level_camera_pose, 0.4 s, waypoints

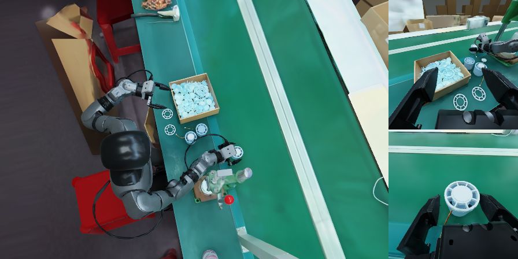R 200 1171 238, 84 45 30, 34 0 -94, 72. L -118 1021 445, 95 26 -16, -17 1 -99, 80. Camera 1196, 0 96 28, 100 0 0
R550793309584545530534500406072 L471755361595526484483501401080

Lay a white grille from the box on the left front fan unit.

L470755362596525486486500401080
